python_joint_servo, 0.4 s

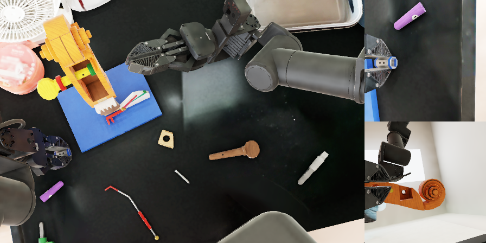R joints -42 -40 79 -72 -86 -42 67, 448 -31 219, 5 92 39, 99 -1 -10, 8. L joints -40 52 -57 -111 167 -35 78, 395 194 19, -7 -25 -97, 98 -21 -1, 20. Camera 190 1 928, 16 -8 -98, -46 -89 0
right.servo_j([-0.740, -0.694, 1.375, -1.250, -1.508, -0.726, 1.175])
right.gripper.move(0.008)
left.servo_j([-0.706, 0.914, -0.995, -1.944, 2.923, -0.612, 1.354])
left.gripper.move(0.020)

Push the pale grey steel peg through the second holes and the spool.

right.servo_j([-0.772, -0.958, 1.430, -1.454, -1.354, -0.694, 1.107])
right.gripper.move(0.032)
left.servo_j([-0.735, 0.936, -0.975, -2.003, 2.936, -0.650, 1.401])
left.gripper.move(0.000)
